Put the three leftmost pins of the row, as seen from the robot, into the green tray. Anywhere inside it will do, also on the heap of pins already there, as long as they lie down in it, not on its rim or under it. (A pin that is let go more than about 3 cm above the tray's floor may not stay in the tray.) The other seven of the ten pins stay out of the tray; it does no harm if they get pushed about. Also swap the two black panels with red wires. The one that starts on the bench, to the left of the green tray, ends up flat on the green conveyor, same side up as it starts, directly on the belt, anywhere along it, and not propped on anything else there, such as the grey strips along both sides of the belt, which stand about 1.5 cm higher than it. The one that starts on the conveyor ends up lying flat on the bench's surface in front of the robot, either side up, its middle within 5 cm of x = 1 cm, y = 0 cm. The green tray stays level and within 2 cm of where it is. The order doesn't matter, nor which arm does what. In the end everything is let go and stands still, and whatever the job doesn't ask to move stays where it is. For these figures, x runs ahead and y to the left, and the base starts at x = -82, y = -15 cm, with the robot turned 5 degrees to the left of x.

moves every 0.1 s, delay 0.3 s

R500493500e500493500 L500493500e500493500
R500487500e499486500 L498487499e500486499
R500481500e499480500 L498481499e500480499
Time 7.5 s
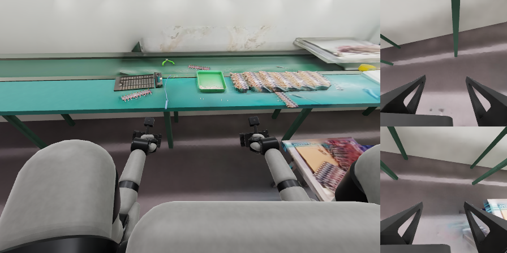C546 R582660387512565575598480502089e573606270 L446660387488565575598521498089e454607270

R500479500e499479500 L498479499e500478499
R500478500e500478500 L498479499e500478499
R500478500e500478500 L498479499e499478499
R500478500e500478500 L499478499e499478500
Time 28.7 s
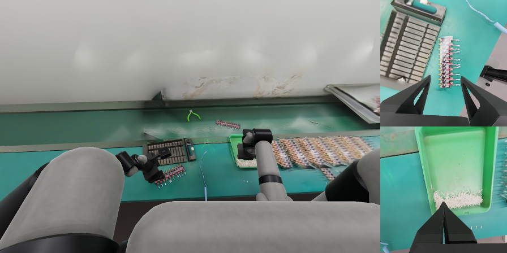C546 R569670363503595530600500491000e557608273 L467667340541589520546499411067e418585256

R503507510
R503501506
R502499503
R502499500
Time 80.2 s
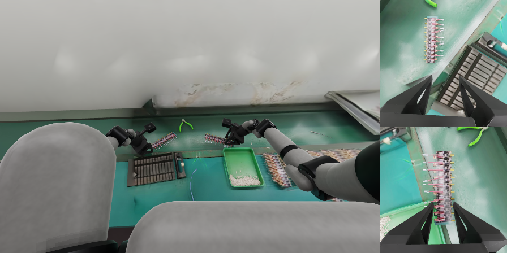C546 R550666384447584513525501597042e577587294 L448665372536589528564499423059e427586276

hold
R502501500
R501501500
R500500500
R496498491500504499490
R493498481499509499490
R486499463499515498490
R484504449497520498490
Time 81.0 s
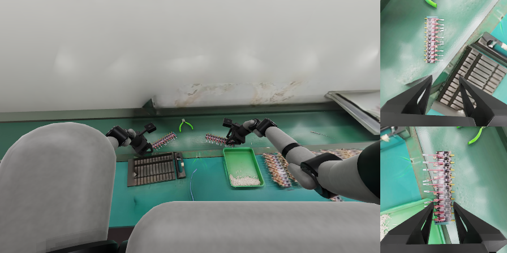C546 R551665384448584514527500596042e579586293 L448665372536589528564499423059e427586276

R482506442496520498490
R483505445496521498490
R481506447497521498490
R480508446498521498490
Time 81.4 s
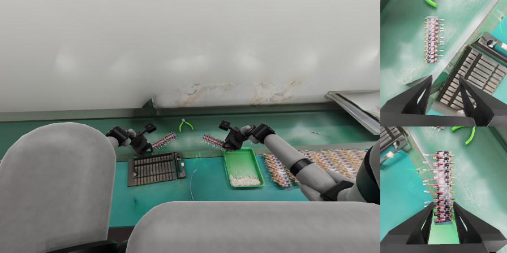C546 R545661375453585524545500589042e587592280 L448665372536589528564499423059e427586276

R479511446497522499490
R478510447497522500490
R480511451498521499490
R484512455499520498490
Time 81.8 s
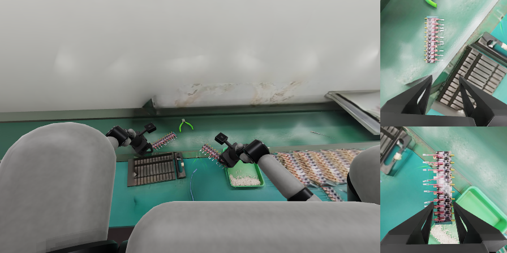C546 R539663354466588534570500571042e586602262 L448665372536589528564499423059e427586276

R489517462498518499490
R492520468498516500490
R497519480499510499490
R498518489500506499490
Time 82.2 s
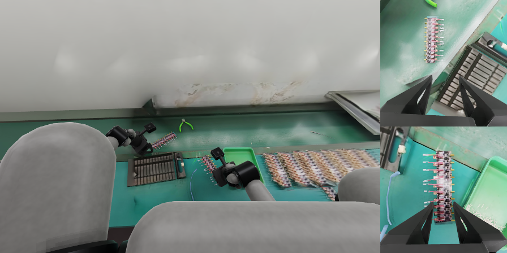C546 R532667336478589540588500548042e570612242 L448665372536589528564499423059e427586276

R503513497501503498490
R502509500
R502506500
R503505501
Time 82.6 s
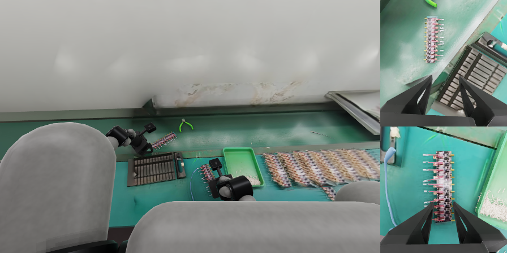C546 R528674326483590541594502534042e558613232 L448665372536589528564499423059e427586276

R502503501
R501502500
hold
hold
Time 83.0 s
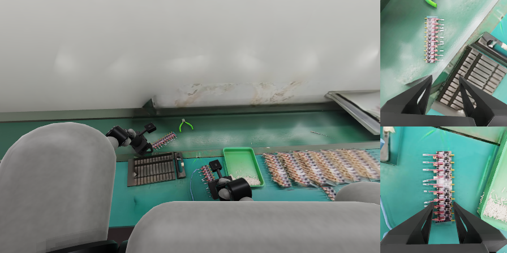C546 R528677326484590541594502533042e558613231 L448665372536589528564499423059e427586276

R502500501
R502500501
hold
hold
R501499500500500500519
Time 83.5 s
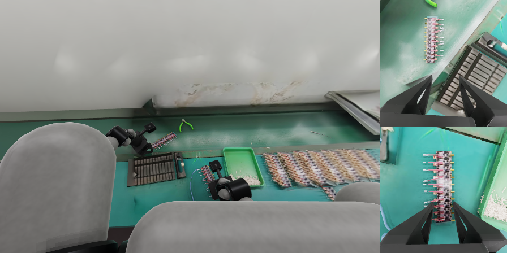C546 R528678326484590541594501533042e557613231 L448665372536589528564499423059e427586276

R501498500500500500519
R501490500500500500517
R501484499
R504470500
R506463499
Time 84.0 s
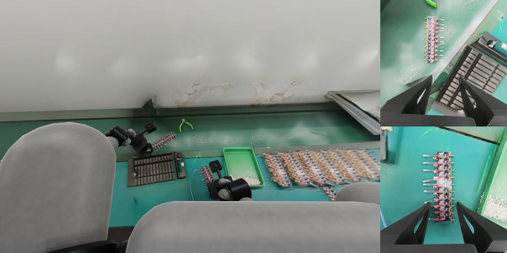C546 R529677326485590542594501533058e557613231 L448665372536589528564499423059e427586276

R505470500
R505480500
R502491499
R499496498
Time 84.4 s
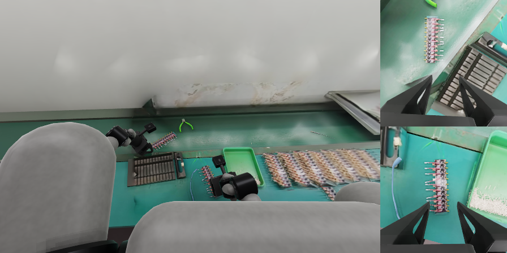C546 R531667326486590542595500531059e559613231 L448665372536589528564499423059e427586276

R498498499
R498498499
R498498499
R498498499
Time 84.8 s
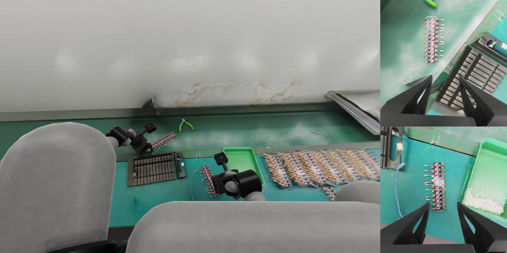C546 R533664326486590542595500531059e560613231 L448665372536589528564499423059e427586276

R498498499
hold
hold
hold
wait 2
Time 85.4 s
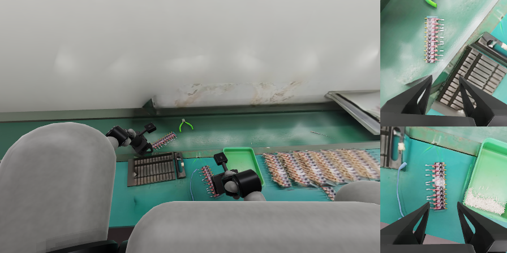C546 R532663326486590542595500532059e560613231 L448665372536589528564499423059e427586276

hold
hold
hold
hold
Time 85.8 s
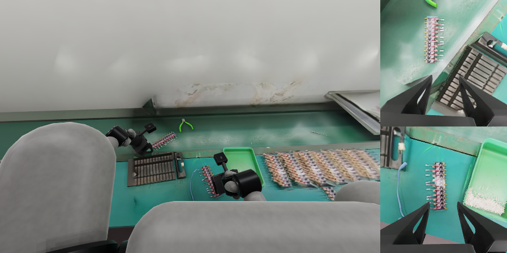C546 R532663326486590542595500532059e560613231 L448665372536589528564499423059e427586276

hold
hold
hold
hold
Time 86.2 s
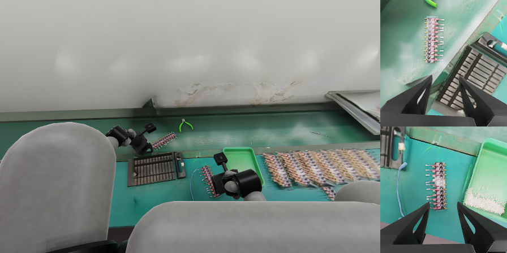C546 R532663326486590542595500532059e560613231 L448665372536589528564499423059e427586276

hold
hold
hold
hold
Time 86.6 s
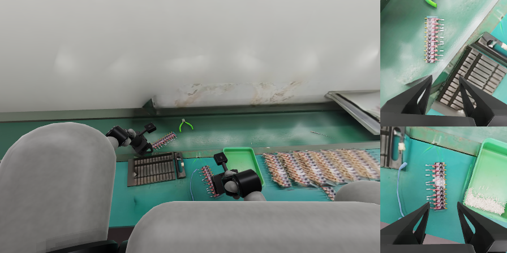C546 R532663326486590542595500532059e560613231 L448665372536589528564499423059e427586276

done
